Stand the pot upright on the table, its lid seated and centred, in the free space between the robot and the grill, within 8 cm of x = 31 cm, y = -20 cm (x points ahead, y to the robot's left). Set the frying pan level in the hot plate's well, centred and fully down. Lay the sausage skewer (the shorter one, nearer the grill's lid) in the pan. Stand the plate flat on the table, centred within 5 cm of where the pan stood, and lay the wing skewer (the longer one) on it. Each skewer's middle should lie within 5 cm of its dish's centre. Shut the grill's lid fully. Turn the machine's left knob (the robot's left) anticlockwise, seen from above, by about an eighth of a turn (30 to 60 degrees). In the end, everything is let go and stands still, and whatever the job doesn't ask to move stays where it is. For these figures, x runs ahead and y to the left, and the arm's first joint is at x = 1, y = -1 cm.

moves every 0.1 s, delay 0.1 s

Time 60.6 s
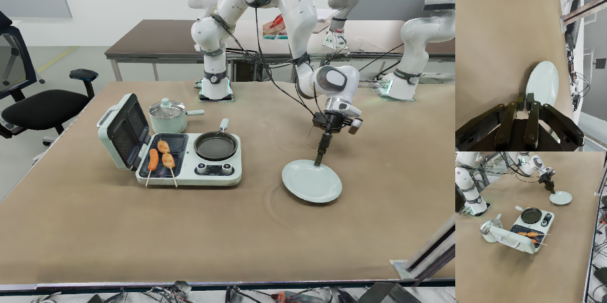C540 R588654408466571438466430438004e542530512

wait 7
R500490500
R500481500
R500471500
R498462501
R496466503
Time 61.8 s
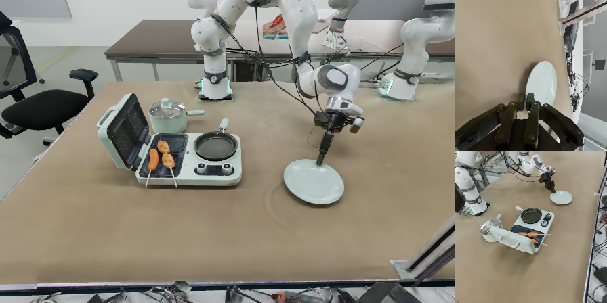C540 R589652407467571438467429438003e542530512

R493474505
R490483508
R488490510501503501497
R490493510
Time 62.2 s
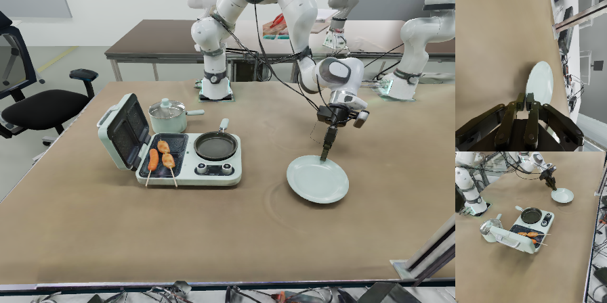C540 R590646406468570437466429438003e541527513

R492494509
R493493508
R494493507
R494492507
R494492507
R494492507
R494492507
R494492507
R495493507
